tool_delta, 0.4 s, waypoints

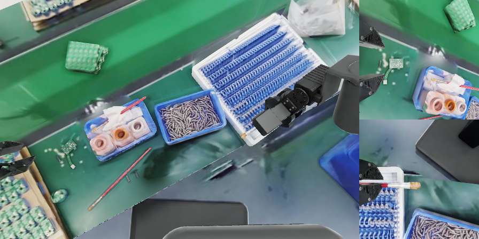R 243 740 199, -13 99 -8, -58 0 82, 7. L -416 697 101, 34 87 37, 74 0 -67, 46. Camera 854, 0 96 27, 100 0 0

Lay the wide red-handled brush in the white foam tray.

R426482492500502499493 L500500500500500500499
